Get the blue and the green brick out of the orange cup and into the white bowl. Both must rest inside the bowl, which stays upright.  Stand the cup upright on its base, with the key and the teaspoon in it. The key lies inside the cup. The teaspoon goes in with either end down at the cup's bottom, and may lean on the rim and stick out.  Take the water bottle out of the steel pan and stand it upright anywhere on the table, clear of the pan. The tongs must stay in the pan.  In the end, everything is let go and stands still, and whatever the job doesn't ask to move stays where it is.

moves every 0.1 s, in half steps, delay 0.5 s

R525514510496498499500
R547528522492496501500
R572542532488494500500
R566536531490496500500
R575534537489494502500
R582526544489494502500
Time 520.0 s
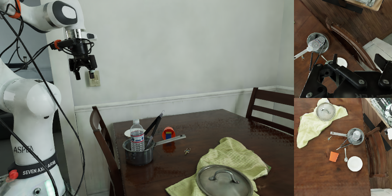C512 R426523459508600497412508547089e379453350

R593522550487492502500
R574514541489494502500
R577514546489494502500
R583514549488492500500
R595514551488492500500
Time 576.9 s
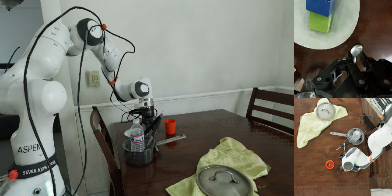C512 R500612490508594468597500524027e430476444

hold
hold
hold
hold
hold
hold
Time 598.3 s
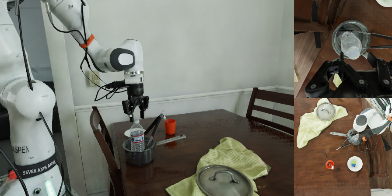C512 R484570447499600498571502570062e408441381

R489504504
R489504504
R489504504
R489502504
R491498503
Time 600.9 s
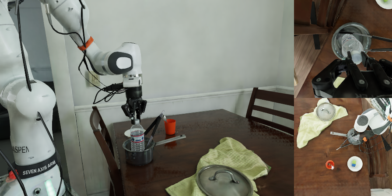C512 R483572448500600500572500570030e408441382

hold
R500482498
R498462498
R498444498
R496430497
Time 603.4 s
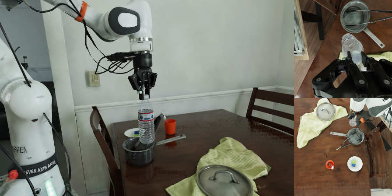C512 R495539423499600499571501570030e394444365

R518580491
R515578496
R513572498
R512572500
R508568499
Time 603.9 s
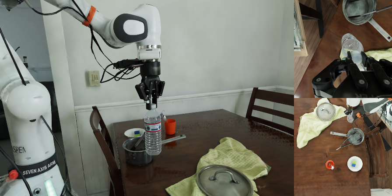C512 R501548414499600499571501570030e398443368

R508560499
R508542501
R508534501
R510528504505502497490
R508528503505502497490
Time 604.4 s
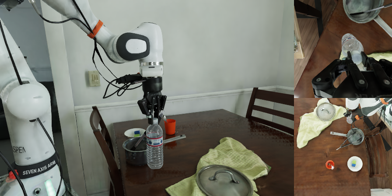C512 R502561413499600498571502571030e404442372

R508530503507502497490
R505530505507502497490
R505530505507502497490
R505526507505502497490
R505520507
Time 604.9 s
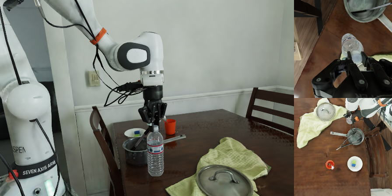C512 R503568412499600497571503571030e408441375

R505514507
R505510509507502497490
R505510509507502497490
R501508506
R500506502
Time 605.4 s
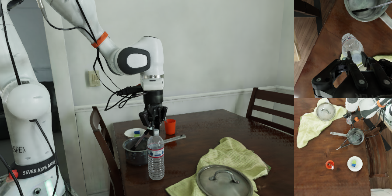C512 R503571412499600497571503571030e410441377

hold
hold
hold
hold
hold
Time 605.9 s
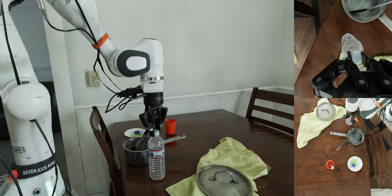C512 R503573413500600500571500570030e411441377

hold
R500500500498500500529
R500500500500500500529
R500500500500500500529
R500500500500500500521
R500500500500500500512
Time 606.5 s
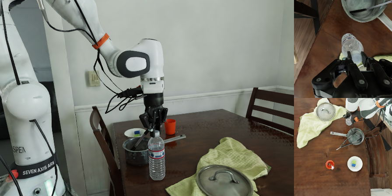C512 R503573413500600500571500570030e411441377

hold
hold
hold
hold
hold
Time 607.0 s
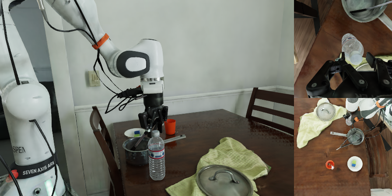C512 R503573413500600500571500570057e410441377

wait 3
R500474500
R500450500
R500416500
R498388498
R496378497498500502515
R495378493498500502515
R493394491496500501528
R492410488496502501519
R492440486496502501515
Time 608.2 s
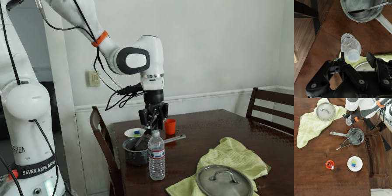C512 R504567414501600501571499570059e407442375

R494464487494502501509
R494482487493502503500
R494488487493502503500
R496490487493502503500
R496490487493502503500
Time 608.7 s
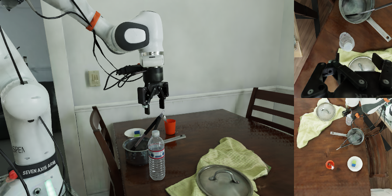C512 R504550415501600502570498571084e399442370

R497490491494504501500
R499492496
R498494498
hold
hold
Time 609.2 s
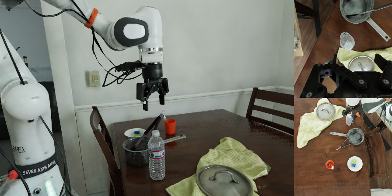C512 R504548414501600502570498571089e398443369

hold
hold
hold
hold
hold
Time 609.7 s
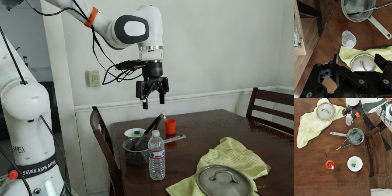C512 R503547413500600499571500570089e397443369

hold
hold
hold
hold
hold
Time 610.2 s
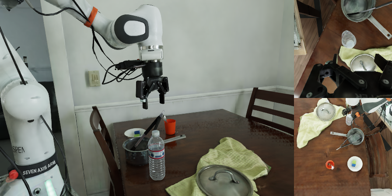C512 R503547413500600499571500570089e397443369

hold
hold
hold
hold
hold
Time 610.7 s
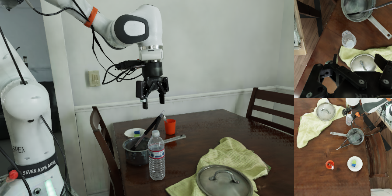C512 R503547413500600499571500570089e397443369

done
